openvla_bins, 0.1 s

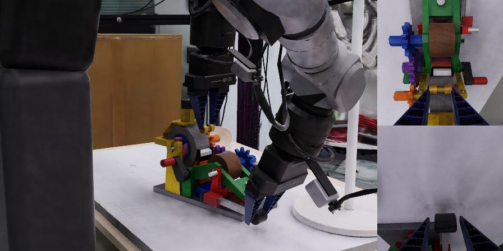R 122 163 975, -25 86 44, -70 16 -70, 43. L 38 -4 1106, -1 98 21, -71 14 -69, 30. Camera 385, 0 -98 -21

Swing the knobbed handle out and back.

128 128 128 128 128 128 0 128 128 128 128 128 128 0
